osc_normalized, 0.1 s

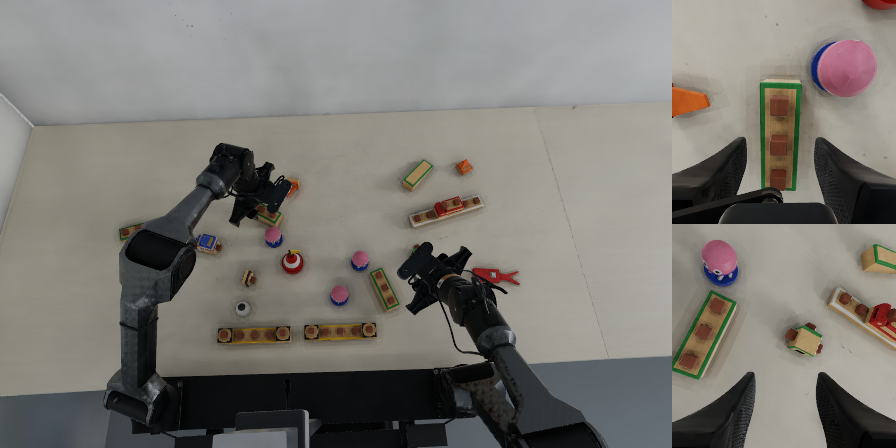R 227 -259 119, 50 9 -86, 64 -71 30, 46. L 429 108 55, 2 -8 -100, -87 50 -6, 51. Camera -40 -48 1013, 40 -3 -92, -5 -100 1

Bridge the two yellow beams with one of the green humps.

[0.000, 0.000, 0.000, 0.000, 0.000, 0.000, 0.07, 0.000, -0.001, 0.002, 0.000, 0.000, 0.000, -0.03]
